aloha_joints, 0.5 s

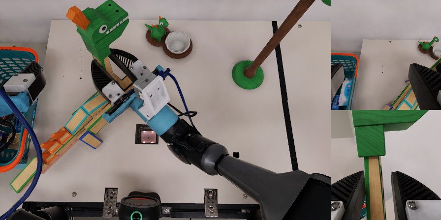R joints 49 104 -51 4 -62 7, 349 108 257, 67 71 22, 74 -65 -15, 30. L joints -21 54 -68 20 56 -22, 292 259 325, 82 1 -57, 1 -100 0, 87. Camera 117 -22 690, 28 1 -96, 1 -100 0
[-0.370, 0.945, -1.181, 0.351, 0.979, -0.383, 0.92, 0.859, 1.819, -0.884, 0.070, -1.075, 0.116, 0.32]

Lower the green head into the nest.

[-0.371, 0.945, -1.180, 0.351, 0.979, -0.383, 0.94, 0.737, 1.825, -0.878, 0.023, -1.053, 0.494, 0.31]
